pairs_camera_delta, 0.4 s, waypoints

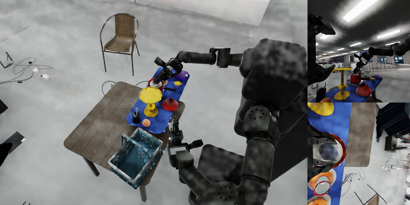R 16 -167 1398, -63 35 69, 28 -73 62, 45. L 97 89 985, -15 -87 48, -11 49 86, 82. Camera 1192, 0 -66 -75

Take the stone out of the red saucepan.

R: position x=+13 y=-29 z=-15 rotation rx=+0.0 ry=-0.2 rz=+0.2 grip=-45 | L: position x=+0 y=+0 z=+0 rotation rx=-0.1 ry=-0.1 rz=+0.1 grip=+1
